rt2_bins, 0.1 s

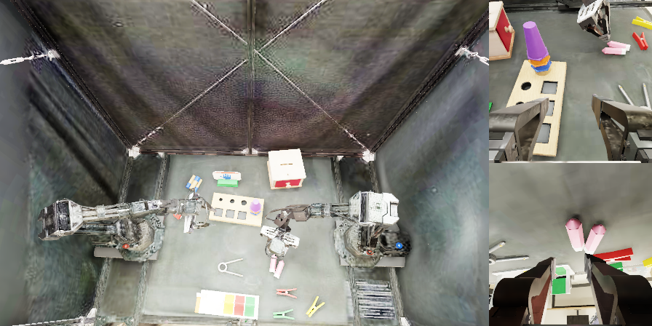R -57 -109 74, -58 18 -79, -32 -95 2, 33. L 56 142 159, -3 -84 -54, -100 4 -1, 50. Camera -231 -4 1239, 44 2 -90, 3 -100 -1

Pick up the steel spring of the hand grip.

0 127 128 125 132 131 137 102 117 125 126 131 131 125 9
